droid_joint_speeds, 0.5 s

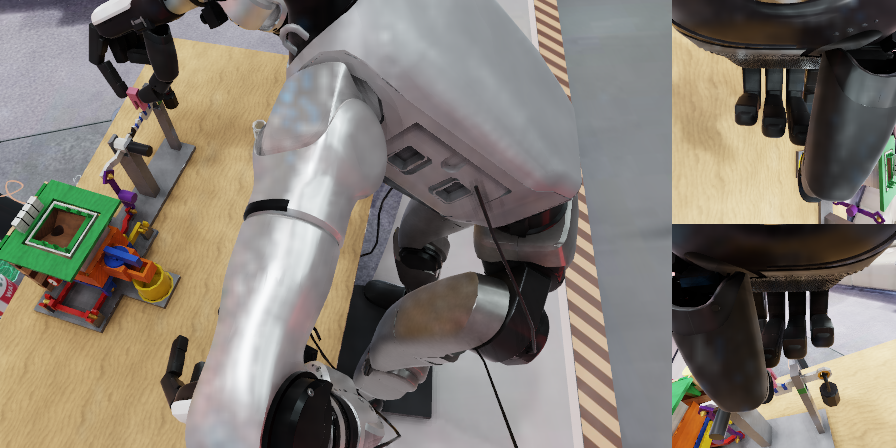R joints -58 -40 8 -40 -69 52 64, 325 -101 346, 5 48 -88, 99 -10 0, 14, tips 5 98 210, -9 157 198, -14 79 131, -32 79 122, -51 87 115. L joints -21 87 -80 -10 -61 -64 40, 139 200 279, 56 -83 -7, -71 -52 48, 60, tips -52 -76 189, -71 -190 183, -50 -79 119, -66 -78 108, -83 -83 96. Camera -54 359 879, 8 -48 -87, -99 -17 0

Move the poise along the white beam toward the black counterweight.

[0.12, 0.06, -0.01, 0.00, 0.04, -0.07, -0.20, 1.00, 0.000, 0.000, 0.000, 0.000, 0.000, 0.000, 0.000, 0.000, 0.000, 0.000, 0.000, 0.000, 0.000, 0.000, 0.000, 0.00, 0.00, 0.00, 0.00, 0.00, 0.00, 0.00, 0.41, 0.000, 0.000, 0.000, 0.000, 0.000, 0.000, 0.000, 0.000, 0.000, 0.000, 0.000, 0.000, 0.000, 0.000, 0.000]
